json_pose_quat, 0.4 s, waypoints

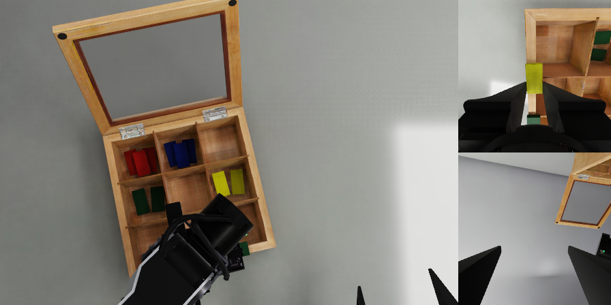R 234 -236 223, 98 22 -5, -22 97 -12, 88. L 267 30 85, 1 0 -100, 98 19 1, 21. Camera 297 -3 869, 17 -4 -98, -2 -100 4
{"right": {"position": [0.234, -0.236, 0.223], "rotation": [0.689, -0.124, 0.713, 0.032], "gripper": 0.088}, "left": {"position": [0.267, 0.030, 0.085], "rotation": [0.004, 0.635, 0.773, 0.000], "gripper": 0.021}}

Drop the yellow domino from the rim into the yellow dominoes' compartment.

{"left": {"position": [0.268, 0.029, 0.094], "gripper": 0.014}}
